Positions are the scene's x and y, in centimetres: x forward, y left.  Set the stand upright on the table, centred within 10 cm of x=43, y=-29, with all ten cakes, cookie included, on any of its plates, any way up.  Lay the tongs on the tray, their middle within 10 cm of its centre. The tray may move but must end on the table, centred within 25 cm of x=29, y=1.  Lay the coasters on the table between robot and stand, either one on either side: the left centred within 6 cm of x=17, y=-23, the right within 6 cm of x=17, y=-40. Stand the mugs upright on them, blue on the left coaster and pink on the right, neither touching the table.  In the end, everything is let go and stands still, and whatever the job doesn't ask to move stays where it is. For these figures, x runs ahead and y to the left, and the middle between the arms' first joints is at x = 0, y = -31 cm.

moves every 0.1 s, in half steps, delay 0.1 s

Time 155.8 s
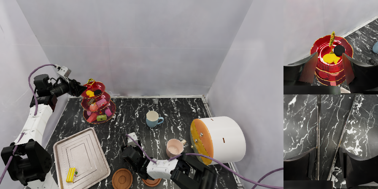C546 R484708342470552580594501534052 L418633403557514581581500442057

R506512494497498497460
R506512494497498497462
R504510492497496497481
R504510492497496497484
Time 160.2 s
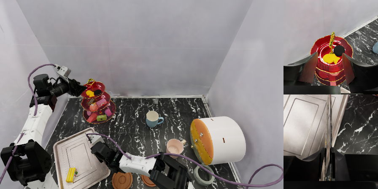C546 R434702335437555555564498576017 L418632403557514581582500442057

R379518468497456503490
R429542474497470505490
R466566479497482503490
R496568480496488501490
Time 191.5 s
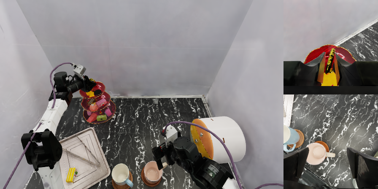C546 R527660323452555569583502556093 L429641418557515581582499442013

R529434552527466519500 L500490506504500501487
R527426552529468520500 L497490505502500499495
R527418554532468522500 L499492504
R529408560534468523500 L501492504
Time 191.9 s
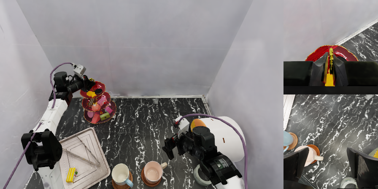C546 R537655332445547569579504561093 L429641418557515581582500442005

R530406558536468522500 L503482501
R530406556536468522500 L502474499
R517418541534470517500 L501456496
R510426531531472513500 L501440491
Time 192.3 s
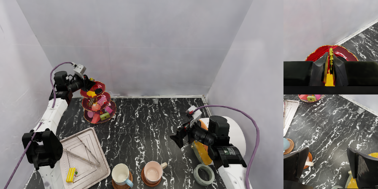C546 R545648343437535569575505566093 L429641419557516581582499442005

R495442512526476509500 L501428489
R492448502521482506500 L502416485508500500496
R491458499516488503500 L503410484513500500496
R493466498513492502500 L504406486516500499496
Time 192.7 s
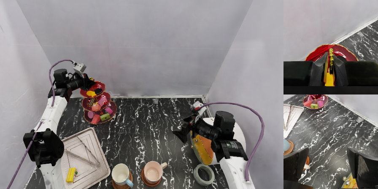C546 R545644344431529566570504571093 L429640418557522579582494443005

R496470499511494503500 L503408491521500500496
R496472499511494503500 L501408496525500501496
R498476501509496501500 L501408496528500502496
R498480501509498501500 L501408497528500502496
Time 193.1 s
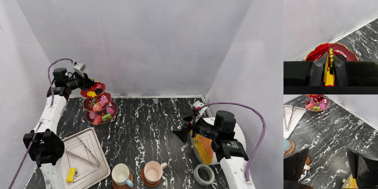C546 R545642344429526566568502573093 L429640418557524579582492443005

R500488500 L503408497530502501496
L503408497530502501496
L501412497528502502496
R499506498 L503418497527502500496
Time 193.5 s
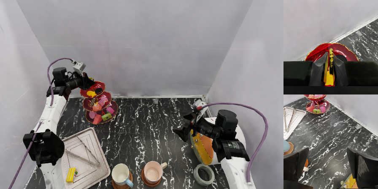C546 R545639344429523566568499574093 L429638418557523579582493443005

R499508498 L503428497525502501496
R499508498 L503446497520502502496
R500510500 L502458493513502502496
R500510500 L503466489509502501496
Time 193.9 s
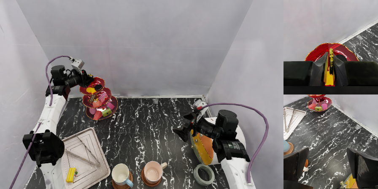C546 R545639344429523566568499574093 L429633419557517581582497443005

R500510500 L503470489509502501496
R500510500 L501472489507502502496
R500508500 L500480494
R500506500 L499496498
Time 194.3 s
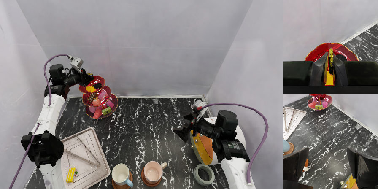C546 R545640344429524566568500574093 L430628417558514580581500442005

L497510505
L496516508
L496516508
L496516508
L496516508
L496516508
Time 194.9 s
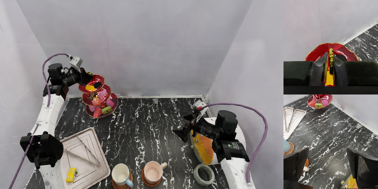C546 R545640344429524566568500573093 L430627417558513580581500441005

L496516508
L496516508
L496518508
L496520508
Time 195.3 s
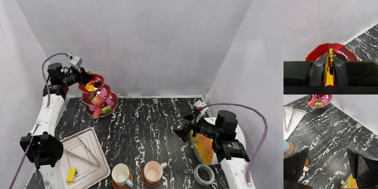C546 R545640344429524566568500573093 L430626417558513580581501441005

L496524508496498499496
L496524508493498498496
L495522506495498497496
L497520505
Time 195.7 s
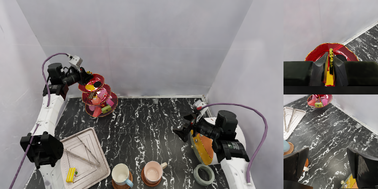C546 R545640344429524566568500573093 L430627417558513580581501442005

L499516503
L498512501
L498510501
hold
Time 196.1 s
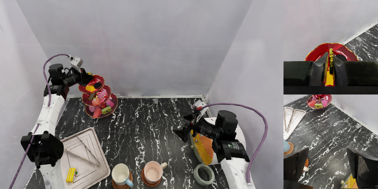C546 R545640344429524566568500573093 L429629417557515580581499442005

L500494500
L500490500
L499490498
L499490498
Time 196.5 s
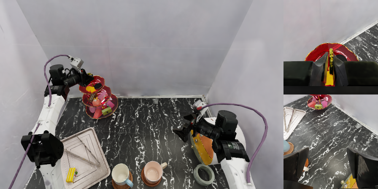C546 R545640344429524566568500573093 L429630418557515581582499442005

L499492498
L501492496
L501492496
L501492497
L508488493504496501496
L516484491506492500496
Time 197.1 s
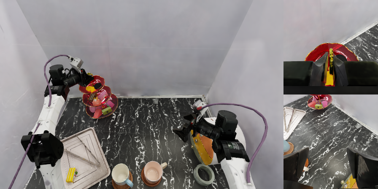C546 R545640344429524566568500573093 L429630418557514581582499442005

L526482483506488500496
L537464472509484501496
L559444454513482500496
L578430440516480499496
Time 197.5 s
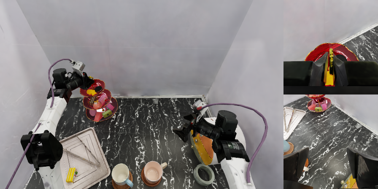C546 R545640344429524566568500573093 L430637417550519585586497450005

L591428430516476497496
L595436429514472498496
L595448429510468497496
L592462432508464498496
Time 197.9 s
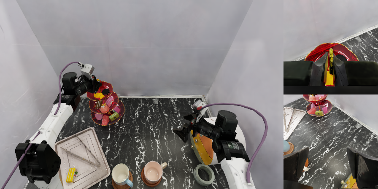C546 R545640344429524566568500573093 L446633405543518589590499457005

L588474433506464498496
L586478433504464499496
L578480436504466499496
L571480438502468499496
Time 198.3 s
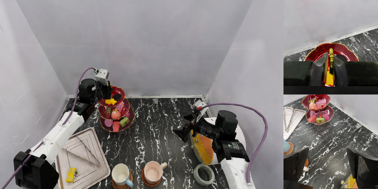C546 R545640344429524566568500573093 L465634394533520592594499466005

L557480442503470501496
L550478445503470501496
L545476455503472501496
L543472462504474501496
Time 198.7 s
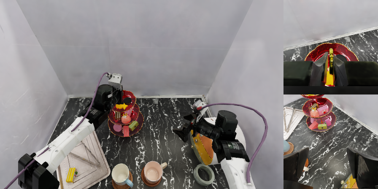C546 R545640344429524566568500573093 L478633386526520595597500474005

L538470467506478498496
L536466474507480496496
L533482484509484495496
L532504488507486496496
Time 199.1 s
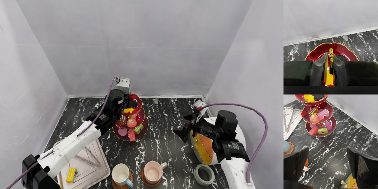C546 R545640344429524566568500573093 L485633380521519596598500479005

L524516495507490496496
L516524499509492495496
L508538506506494498496
L504540507503494501496
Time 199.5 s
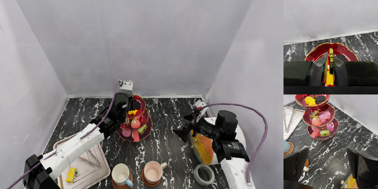C546 R545640344429524566568500573093 L488636379520517596598499480005

L505532515503496501496
L508528525503496501496
L510520532
L513518536505498503496
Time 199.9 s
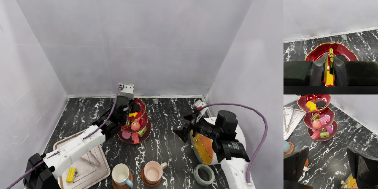C546 R545640344429524566568500573093 L489640380520517596598499480005

L509514529
L506510519498498507496
L506510513498498507496
L505510511496498508496
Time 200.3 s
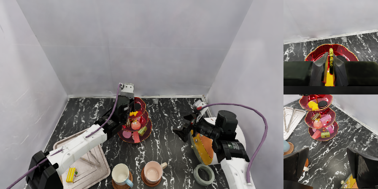C546 R545640344429524566568500573093 L489640382519516597598498481005

L505510511496498508496
L505510511496498508496
L505510511498498507496
L505510511498498507496
L505508509498498507496
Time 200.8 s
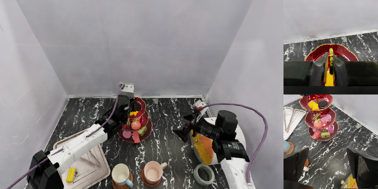C546 R545640344429524566568500573093 L489640382519516597598499481005

L502508506
L498506501
L497506499
L497506499
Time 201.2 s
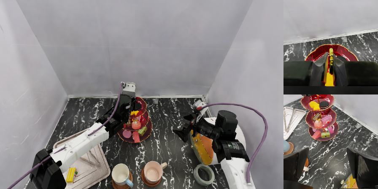C546 R545640344429524566568500573093 L490640383519517597598500481005

L497506499
L497506499
L497506499
L499506498
L499506498
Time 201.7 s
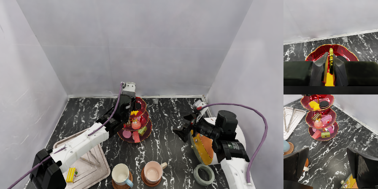C546 R545640344429524566568500573093 L489640383518517597598500482005

L499506498
L499504498
L497504499498500501540
L497504499498500501540
L499506498498500501540
L503526495492502502531
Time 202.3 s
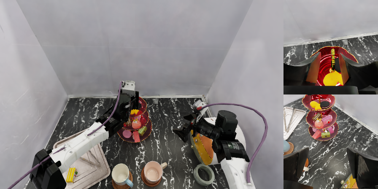C546 R545640344429524566568500573093 L489636384517513598599499483045

L497532470484510509527
L492528446479516515516
L484524407472528523500
L477520377467536529500
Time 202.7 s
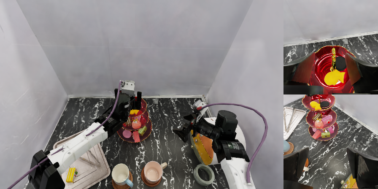C546 R545640344429524566568500573093 L487636380519516597598502480072

L457552361459548538500
L442590353453554544500
L421640359447560552521
L406666368441560554521
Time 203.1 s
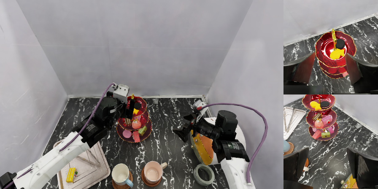C546 R545640344429524566568500573093 L479633361536529589591511459077

L392672376441560554516
L392668374444560549500
L391658373447560544500
L388650369447560539500
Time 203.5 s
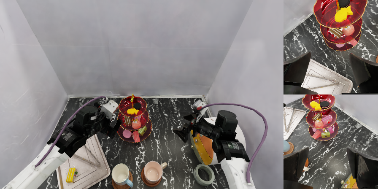C546 R545640344429524566568500573093 L460650347543554572576521439093

L387642372449558537500
L385640372449558533500
L389636371448556529500
L394630374451556524500
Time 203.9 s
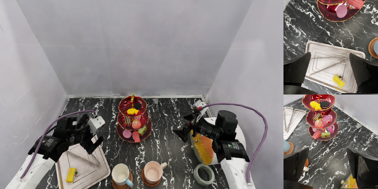C546 R545640344429524566568500573093 L438664335542572555560524424093

L405618377452554519500
L414610378454552514500
L420604378455550512500
L421604380454548508500
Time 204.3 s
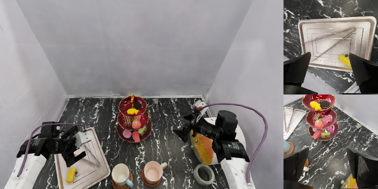C546 R545640344429524566568500573093 L418676324536585539543522412093

L426600383453546504500
L432592389455544504500
L452578400460540500500
L470564411463534497500
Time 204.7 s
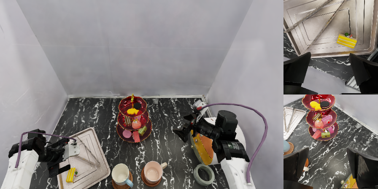C546 R545640344429524566568500573093 L402687315531592523528514405093

L498546425470524491500
L518536438472516486500
L532528442474508483500
L537526444473504481500
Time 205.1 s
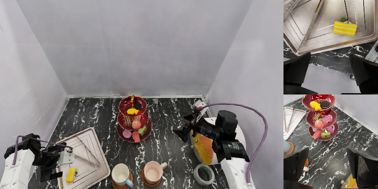C546 R545640344429524566568500573093 L397689313528594518517514402093

L537526444473500479500
L540526446474500479500
L537522451475498481500
L529512464482498483500
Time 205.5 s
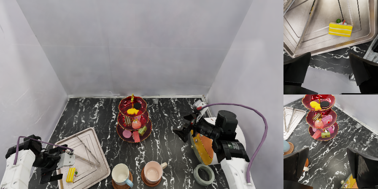C546 R545640344429524566568500573093 L399692309532594511516506402093

L520502477488498489500
L514500485493498492500
L510498493498498494500
L506498498
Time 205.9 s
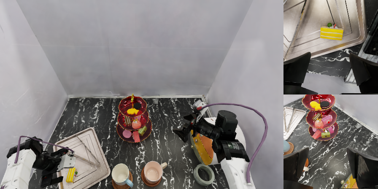C546 R545640344429524566568500573093 L401693306536593506517500401093

hold
hold
hold
hold
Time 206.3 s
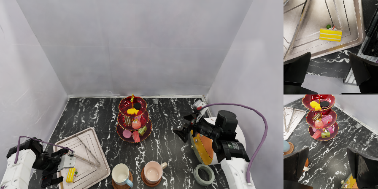C546 R545640344429524566568500573093 L402693305537593507518500402093

hold
L505510530512490505500
L512522557524482509500
L522542562526482509500
L525554561523486507500
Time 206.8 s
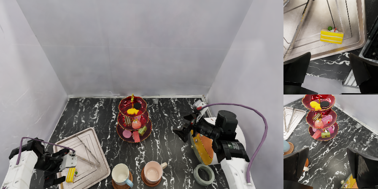C546 R545640344429524566568500573093 L404696308535593512522504402093

L516562543514492504500
L505566528507496502500
L500554519504498501500
L498542515502500499500
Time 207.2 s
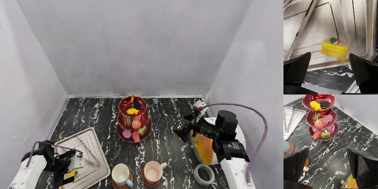C546 R545640344429524566568500573093 L407707308536593513524504403093

L499520504498500501460
L500506494496500499460
L502502493496502501460
L503500495496502501460
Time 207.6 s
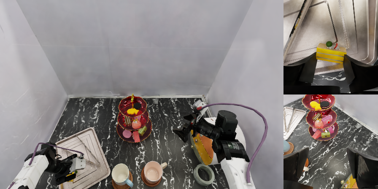C546 R545640344429524566568500573093 L408709308536592511524502403057

L501500497498502501460
L499500498498502501460
hold
hold
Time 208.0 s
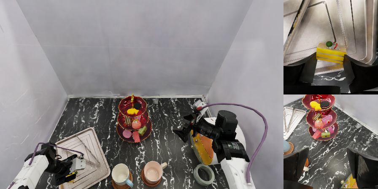C546 R545640344429524566568500573093 L408709307537592510524501403057

L498486501
L494470502
L492450500
L487432506
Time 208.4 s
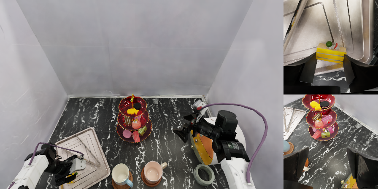C546 R545640344429524566568500573093 L408707306538592507524498403057

L486432509506500505490
L487442504
L492462500
L492474500
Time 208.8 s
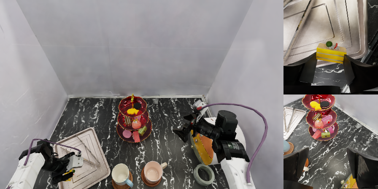C546 R545640344429524566568500573093 L408700306538592509524499403057

L491482505
L488482510506502505490
L487484512506502506490
L486484515506500506490
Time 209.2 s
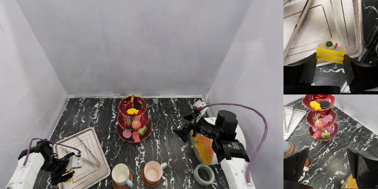C546 R545640344429524566568500573093 L408699305538592507524498403057

L487486512506500506490
L489492505
L494496500
hold
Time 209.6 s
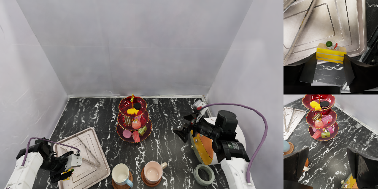C546 R545640344429524566568500573093 L407697307536593510524501403057

hold
hold
hold
hold
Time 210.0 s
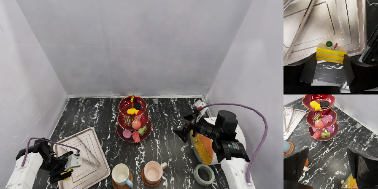C546 R545640344429524566568500573093 L406697307536593510524501403057

L528482537505494475490
L556462571513486454490
L574436630528480435490
L583420667541476422490
L589422678547478421490
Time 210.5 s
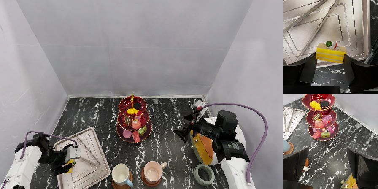C546 R545640344429524566568500573093 L411691320551584520531504405057

L590428675551482421490
L587462632539486429490
L583484598528488437490
L573496572521492447490
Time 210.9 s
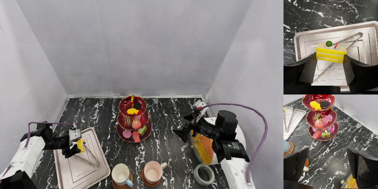C546 R545640344429524566568500573093 L421684340569560539541511410057

L567504554515494453490
L557498549515496460490
L552496547515498462490
L548496540514500464490
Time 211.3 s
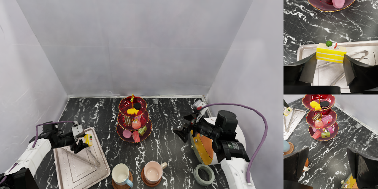C546 R545640344429524566568500573093 L427686346576547546547509412057

L547498536513500467490
L545496530514502471490
L544496526513502473490
L541494525513504473490
